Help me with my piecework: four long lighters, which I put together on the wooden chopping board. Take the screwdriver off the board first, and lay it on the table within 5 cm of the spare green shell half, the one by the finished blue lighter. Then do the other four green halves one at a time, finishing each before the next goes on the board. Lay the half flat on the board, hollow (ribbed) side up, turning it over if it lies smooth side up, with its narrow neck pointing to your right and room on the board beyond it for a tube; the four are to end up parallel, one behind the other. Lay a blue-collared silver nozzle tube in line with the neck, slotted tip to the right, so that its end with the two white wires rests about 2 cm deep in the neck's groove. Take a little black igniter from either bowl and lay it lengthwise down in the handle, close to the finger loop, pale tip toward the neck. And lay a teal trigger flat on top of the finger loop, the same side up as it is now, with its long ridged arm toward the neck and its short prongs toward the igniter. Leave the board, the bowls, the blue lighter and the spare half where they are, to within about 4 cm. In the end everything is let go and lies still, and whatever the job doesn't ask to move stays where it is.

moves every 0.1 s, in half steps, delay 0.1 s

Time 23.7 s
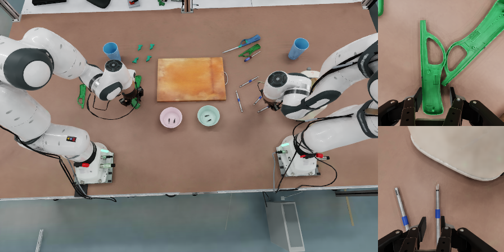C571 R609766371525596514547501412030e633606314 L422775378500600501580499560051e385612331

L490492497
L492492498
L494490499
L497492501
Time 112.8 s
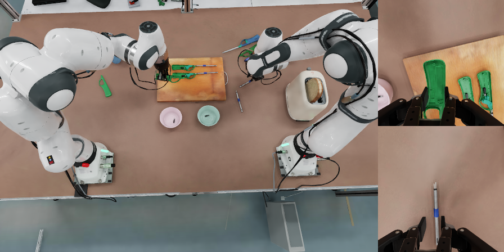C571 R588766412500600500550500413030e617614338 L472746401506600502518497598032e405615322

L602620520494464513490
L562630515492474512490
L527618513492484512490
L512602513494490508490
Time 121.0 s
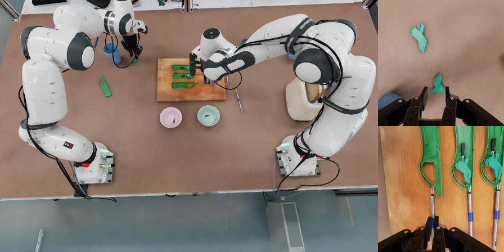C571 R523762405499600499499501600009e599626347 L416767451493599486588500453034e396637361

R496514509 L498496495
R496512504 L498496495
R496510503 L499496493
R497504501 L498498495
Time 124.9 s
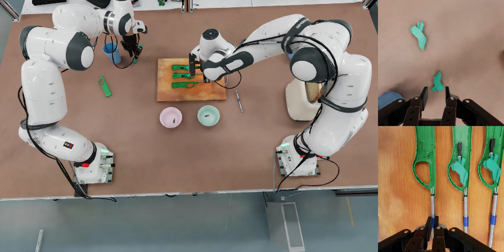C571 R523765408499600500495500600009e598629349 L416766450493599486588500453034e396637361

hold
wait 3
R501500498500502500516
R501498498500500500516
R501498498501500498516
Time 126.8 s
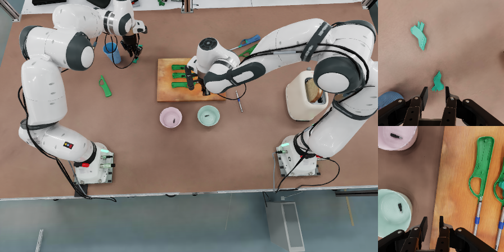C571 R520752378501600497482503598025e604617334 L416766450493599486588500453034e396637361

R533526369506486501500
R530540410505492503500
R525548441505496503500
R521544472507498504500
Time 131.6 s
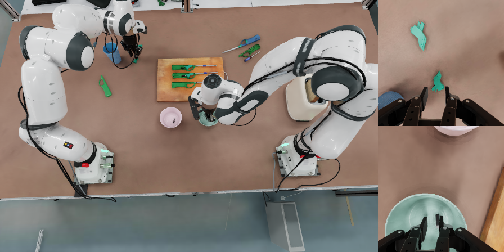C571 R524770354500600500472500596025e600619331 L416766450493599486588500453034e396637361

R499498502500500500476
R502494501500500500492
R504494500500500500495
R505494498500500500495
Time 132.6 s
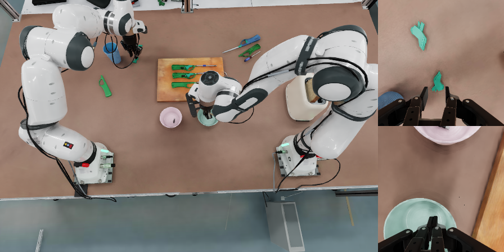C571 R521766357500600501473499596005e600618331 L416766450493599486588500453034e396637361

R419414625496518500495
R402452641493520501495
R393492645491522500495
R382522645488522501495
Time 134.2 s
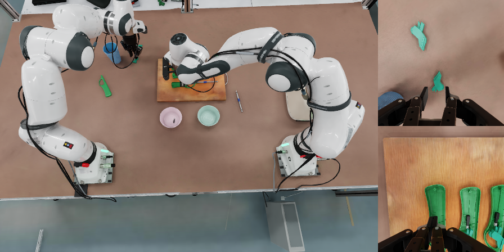C571 R490765403500600500496500600005e583644350 L416766450493599486588500453034e396637361

R499494493
R499496493
R501496494
R501496494
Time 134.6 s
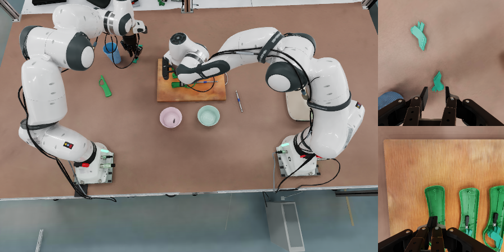C571 R490764403500600500496500600005e583644350 L416766450493599486588500453034e396637361

R501498494
R500498496
hold
hold
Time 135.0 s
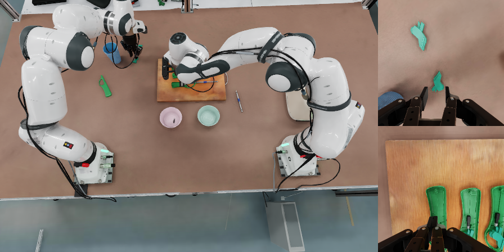C571 R490764402500600500496501600005e583644350 L416766450493599486588500453034e396637361

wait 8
R503504499 L505514507500496500500
R503510499 L509530513500492500500
R503510499 L509542513500492500500
R503510499 L509548513500494500500
R503510499 L508536511
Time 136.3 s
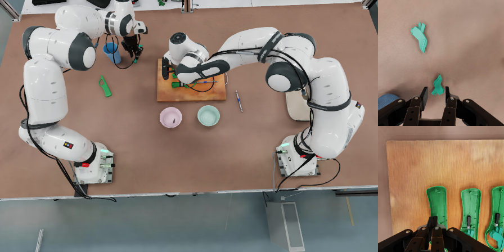C571 R489764402500600499496501600005e583644350 L416769451492599486589501455034e397639362

R503510499 L508520506
R502510501 L506506505
R502508501 L507496504
R499506502 L506494501
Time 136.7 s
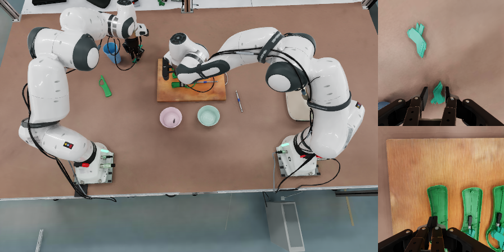C571 R490764401500600499496501600005e583644350 L416773452492599485589501455034e398642364

R496504503 L506496501
R496504503502500501514 L505498498
R494502504502500501509 L504498497
R496502503502500501509 L504498497499498497466
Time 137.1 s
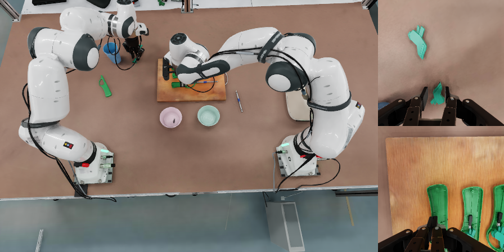C571 R490765401500600499496501600010e583644350 L417773453492599486590501456034e398642364

R496502503 L502498496501500498466
R497484501 L501498498500500500468
R499464502 L499498497500500500485
R499418502 L499496497500500500484
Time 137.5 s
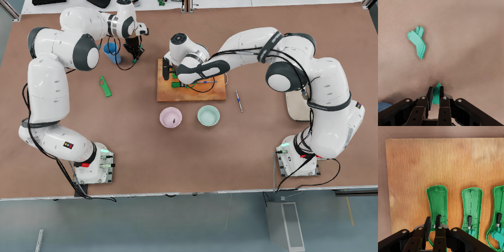C571 R490765402500600499496501600014e583643350 L417773453493599486590500456016e398642364

R502374501 L499496497500500500484
R512326499499504497500 L499478497
R521296497499508497500 L499460497
R536284500499518497500 L509420491500502500490
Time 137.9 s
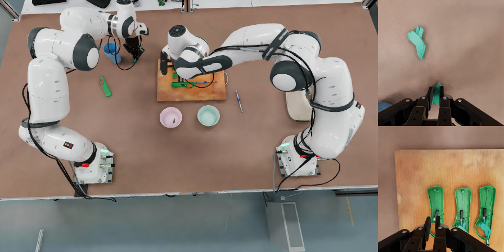C571 R489751403499600500497500600014e586639348 L417773453493599486590500456016e397641364

R547286504498526499500 L518384482498504499490
R566300511499542497500 L555370454497512501490
R582312519497556496500 L587370430497520501490
R612340532497578496537 L622402405498528504490
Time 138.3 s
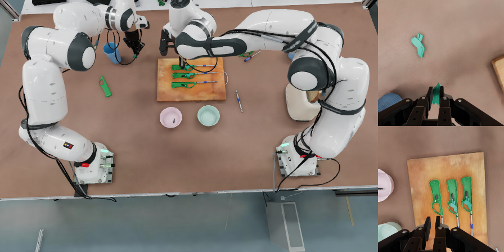C571 R494720405499600500509500600014e594627343 L422759453494599487589499454016e398636359

R634364541499596497537 L639436389498532504490
R663408551499616497536 L642470383499534506490
R683444550498628499523 L636490385498534508490
R694474546496632498511 L630498393500536509490
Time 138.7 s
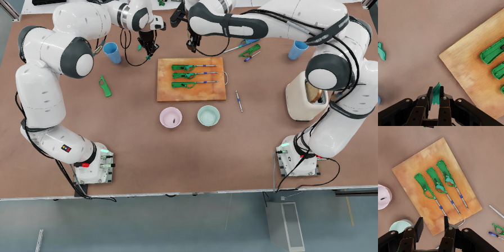C571 R511701414499600501553500584045e604619338 L447749438495599488581497441016e403629350

R696488543496634498500 L629498399502536510490
R678496538500626500500 L631496405503536508490
R661496532499618502500 L634496408503534508490
R636498524501602503500 L634504417503534508490
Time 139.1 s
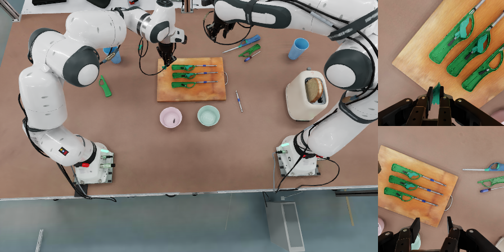C571 R538699424501600500594499535051e614613334 L471749421492599488569497428016e410629345

R618500519501592503500 L633512426503532508490
R593502511501574503500 L619536441503530508490
R575506506501562503500 L606556455503526508490
R550510498501542503500 L569576479502518510490
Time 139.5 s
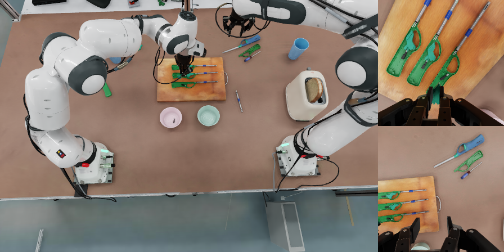C571 R556701430501600500600499491051e620611332 L493750406491599491556497417016e417631342

R530512493499528502500 L541586498503512508490
R515506488499518502500 L516576517501506507490
R508498488500512500500 L504562527503502504490e515546532
R505490489502508501500 L502536528
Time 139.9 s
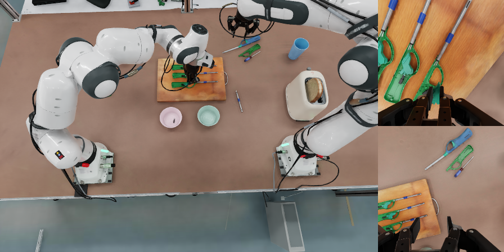C571 R560704431501600499598499479051e622610331 L500760401488599490552498414016e423638343

R504488491502508501500 L501518525
R504488491502506501500 L502506523
R505488489502506501500 L501502521
R505488489 L502502519
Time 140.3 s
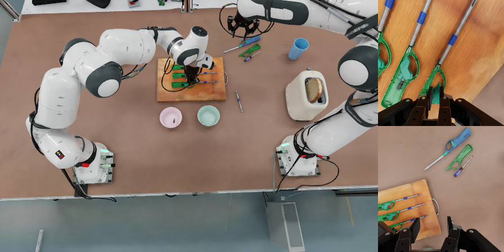C571 R560704431501600499597499478051e622610331 L500763402488599490552498414016e424640345

R504490491 L500504518
R503494495 L500506513
L499506511
L499506506
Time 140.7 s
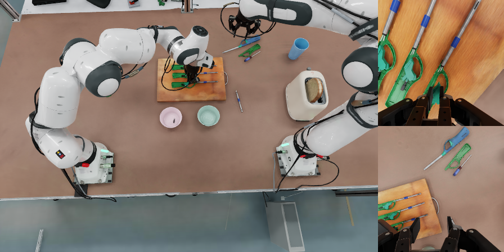C571 R561703430500600500597500476051e623609329 L500763404487599492551499414016e424641345

R497504501 L501504503
R498502504
R498502504
R500502504 L499496497
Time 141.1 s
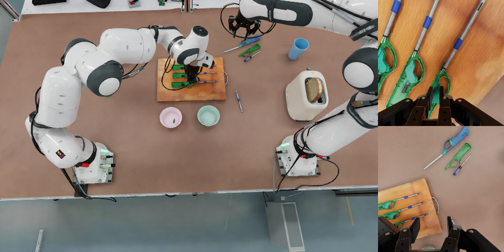C571 R561703429500600500597500476051e623609329 L500764405487599492551499414016e424642346

R502502505 L497496496
R502502505 L495496497
R500502504 L495498497
R500502504 L495498497
R498502504 L495498497
R498502504 L496498498
R500502504 L496496498
R500502504 L498496499
R500502504 L498496499
R500500504
R500500504
R500500504
R500500504
R500498504
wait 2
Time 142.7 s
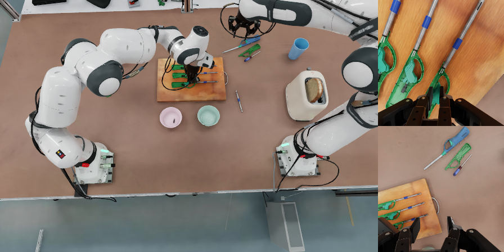C571 R561703430500600500597500476051e623609329 L500764405487599491551499414016e424642346

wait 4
L503510499500502500490
L506518501
L506518501
L505518503
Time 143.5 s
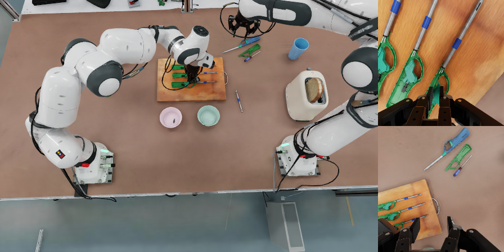C571 R561703430500600500597500476051e623609330 L500764405487599492551500414016e424642346

L505518503
L505518503
L505516503
L506512505
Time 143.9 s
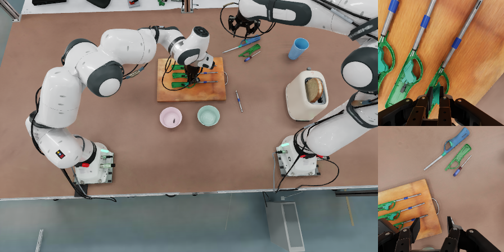C571 R561703430500600500597500476051e623609330 L500765404486599492551500414016e425642346

L508506506
L510502507
L510498507
L508498506
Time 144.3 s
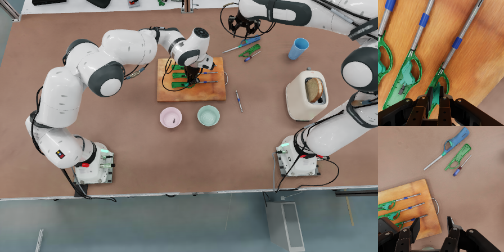C571 R561703430500600500597500476051e623609330 L500766404486599491551500414016e425643346

L505500503
hold
hold
hold
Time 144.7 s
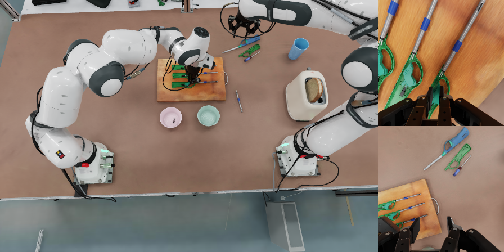C571 R561703430500600500597500476051e623609330 L501766405487599492551500414016e425643347

hold
hold
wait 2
L500498500500502500514
L500498500500502500514
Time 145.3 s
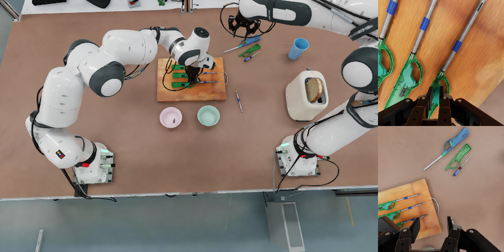C571 R561703430500600500597500476051e623609330 L501766405487599492551500414016e425643347

L500498500500502500514
L498498499500500500505
L498478499
L498458499
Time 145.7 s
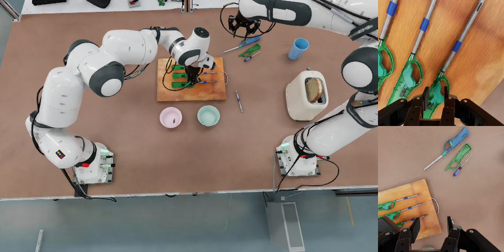C571 R561703430500600500597500476051e623609330 L501766405487599492550500413030e425643346

L475440496500508500500
L448424492498516499500
L389426484495534497530
L335434477493548496530
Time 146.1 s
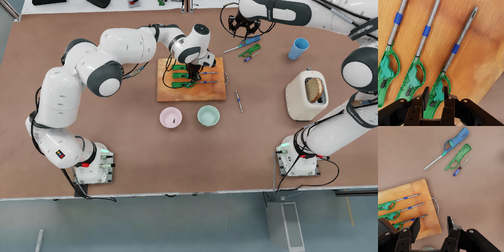C571 R561703430500600500597500476051e623609330 L501761407488599494545500411030e423640346

L291450471494560495528
L268464464493568492514
L260476455496570491500
L260482451496572489500
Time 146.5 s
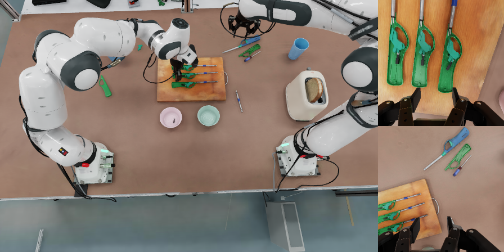C571 R561703430500600500597500476051e623609330 L477755408489599494515495401059e410627342

L264484448498572490500
L268484448500574491500
L275484449500572491500
L278482451501572489500
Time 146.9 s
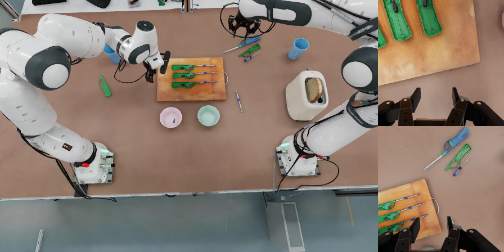C571 R561703430500600500597500476051e623609330 L444755406492600495475493403059e394616334

L282484453501570489500
L284484454501570489500
L293490454502568487500
L303496455502566487500
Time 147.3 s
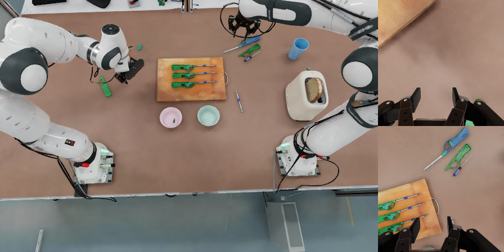C571 R561703430500600500597500476051e623609330 L412755404494600497439494421059e383610325

L328510456504556488500
L351524458503550490500
L393542464504536493500
L427554468502526492500
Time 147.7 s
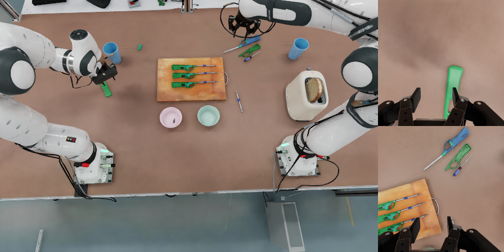C571 R561703430500600500597500476051e623609330 L385758402497600499416497445059e376608321

L463556475501512494500
L486556479500504496500
L496542485
L500528487
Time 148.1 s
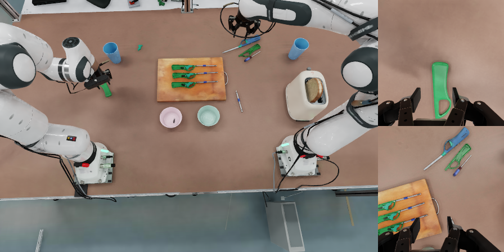C571 R561703430500600500597500476051e623609330 L378764400498600501411499454059e375609324

L499514488499496497500
L498504490500494496500
L500500491
L500500491
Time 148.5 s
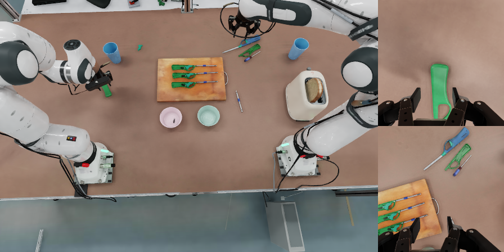C571 R561703430500600500597500476051e623609330 L378767399499600500412499453059e375610327

L500500491
L499500493
L500498496
L499496497
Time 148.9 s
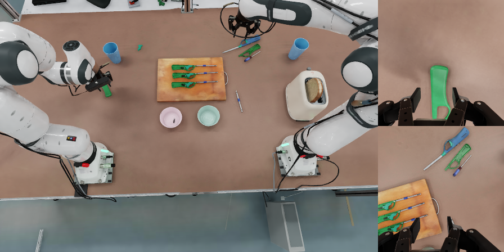C571 R561703430500600500597500476051e623609330 L378767398500600500412500452059e375610327

L498496499
L500496500
L500496500
L500496500
L500496500
L500496500
L500496500
L500496500
L500496500
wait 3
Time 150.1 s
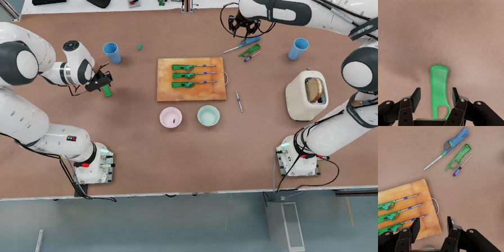C571 R561703430500600500597500476051e623609330 L378767399500600501412500452059e375610327

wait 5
L500506496
L501510494
L502512492
L503516495
L504520497
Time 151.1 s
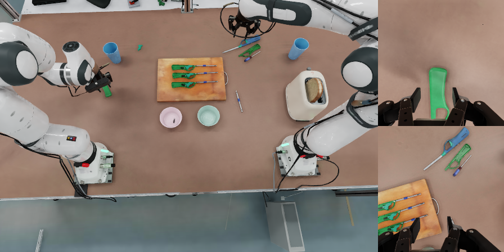C571 R561703430500600500597500476051e623609330 L378767397500600500412500452059e375610326

L504522497
L503526499500498500500
L502530501
L503532504
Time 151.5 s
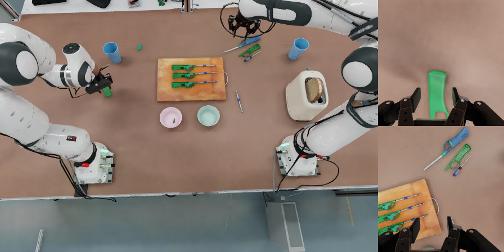C571 R561703430500600500597500476051e623609330 L378768396500600500412500452059e375610326

L501534507
L501536507
L500538509
L500538509
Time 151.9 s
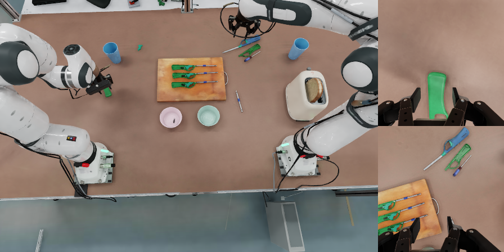C571 R561703430500600500597500476051e623609330 L378769395501600500413501452059e375610327

L500538509
L500538509
L501538512
L501538512e493522550
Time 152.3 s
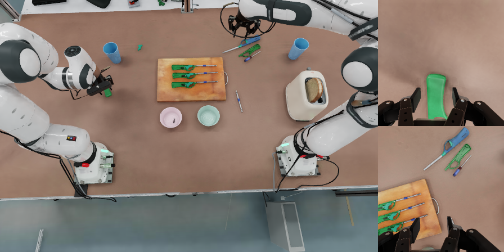C571 R561703430500600500597500476051e623609330 L378771395501600500413501451059e376611329

L501538512e493522550
L498538513
L498538513
L500536513
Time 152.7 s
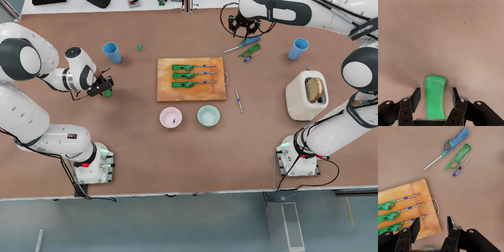C571 R561703430500600500597500476051e623609330 L378773395501600500413501452059e375611331

L504532513
L504528515
L504526515
L504524515
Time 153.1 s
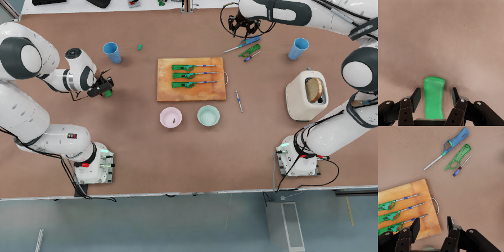C571 R561703430500600500597500476051e623609330 L378774394501600500413501452059e375612333

L503524517
L503524513
L503522508
L501518503
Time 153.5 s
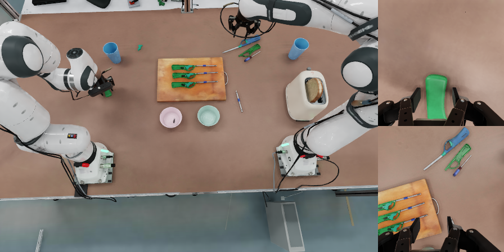C571 R561703430500600500597500476051e623609330 L378775396500600501412501452059e375613334

L500500500500500500500
L500500500
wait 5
L499494497
L499490497
L499490497
L499490497
L499490497
L499490497
L500490496
